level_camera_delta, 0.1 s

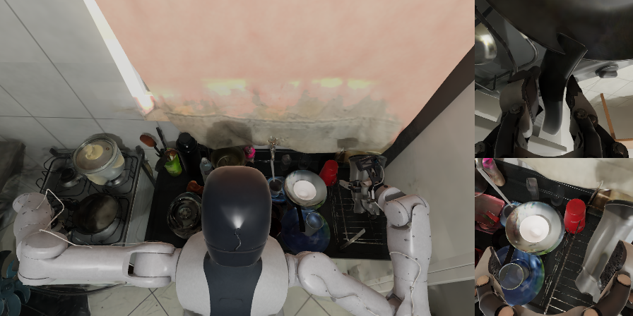R 447 891 457, -26 58 77, 94 -1 33, 121. L -754 1106 291, -8 99 -12, 88 2 -47, 27. Camera 1280, -1 85 52, 100 1 0

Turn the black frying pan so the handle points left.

L477496520496527500473
